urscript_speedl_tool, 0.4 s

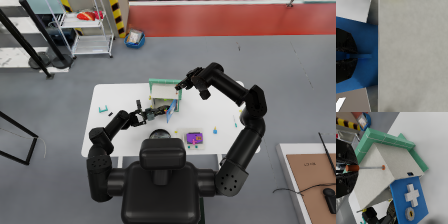R 50 979 729, -45 81 37, -65 -2 -76, 12. L 2 1136 663, 94 0 33, 0 -100 1, 8. Camera 1256, -1 87 49, 100 1 0

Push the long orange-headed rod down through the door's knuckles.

speedl(in_tool([-0.015, -0.002, -0.018, 0.01, -0.03, 0.01]), a=5) # right
rq_move(239) # right
speedl(in_tool([0.000, 0.000, 0.000, 0.00, 0.00, 0.00]), a=5) # left
rq_move(255) # left
